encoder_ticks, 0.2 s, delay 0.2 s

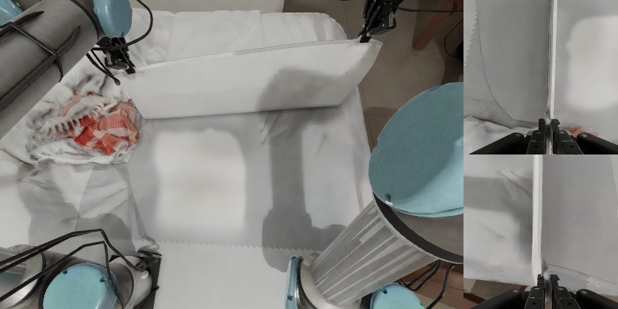R joints 77 -70 71 -91 -90 70, 650 -317 298, 1 1 -100, 99 13 1, 9. L joints 82 -82 94 -104 -98 -107, 560 326 250, 2 -14 -99, -99 -16 0, 9. Camera 81 1 757, 41 4 -91, 6 -100 -2
2927,1248,2855,1015,1028,2846,9,2976,1110,3119,861,937,827,9

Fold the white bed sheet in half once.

2934,1294,2794,1016,1031,2853,0,2982,1159,3061,870,936,834,0
